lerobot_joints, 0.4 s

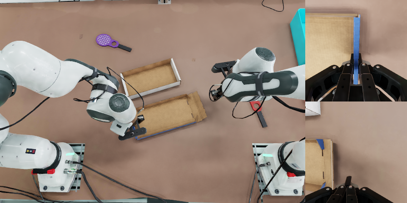R joints 11 -4 33 -159 41 157 -10, 278 -241 90, -7 24 -97, 27 -93 -25, 0. L joints -4 19 -51 -154 47 160 63, 160 168 23, 0 0 -100, -30 95 0, 10. Camera -65 22 1036, 33 4 -94, 1 -100 -4
{"right_j1.pos": 11.0, "right_j2.pos": -4.5, "right_j3.pos": 32.6, "right_j4.pos": -158.9, "right_j5.pos": 40.6, "right_j6.pos": 156.7, "right_j7.pos": -10.2, "right_grip.pos": 0, "left_j1.pos": -4.0, "left_j2.pos": 18.7, "left_j3.pos": -51.1, "left_j4.pos": -154.1, "left_j5.pos": 46.9, "left_j6.pos": 160.4, "left_j7.pos": 63.2, "left_grip.pos": 11}

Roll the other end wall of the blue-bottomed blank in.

{"right_j1.pos": 10.7, "right_j2.pos": 0.4, "right_j3.pos": 31.8, "right_j4.pos": -157.8, "right_j5.pos": 50.6, "right_j6.pos": 158.9, "right_j7.pos": -21.9, "right_grip.pos": 30, "left_j1.pos": -4.1, "left_j2.pos": 18.7, "left_j3.pos": -51.1, "left_j4.pos": -154.1, "left_j5.pos": 46.9, "left_j6.pos": 160.4, "left_j7.pos": 63.2, "left_grip.pos": 0}
